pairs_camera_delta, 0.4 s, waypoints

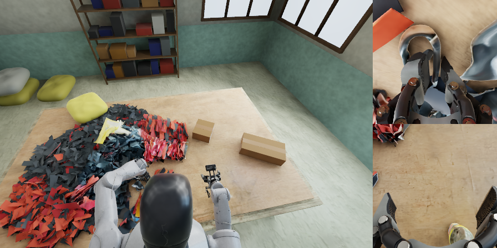R 172 367 1168, -12 -23 96, 99 -10 10, 121. L -353 467 1332, -2 65 76, -72 52 -47, 11. Camera 1324, 1 -66 -75

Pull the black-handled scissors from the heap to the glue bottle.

R: position x=+44 y=+30 z=-25 rotation rx=+0.3 ry=-5.3 rz=-5.8 | L: position x=-4 y=-14 z=-27 rotation rx=+10.9 ry=+8.9 rz=-7.8 grip=-11
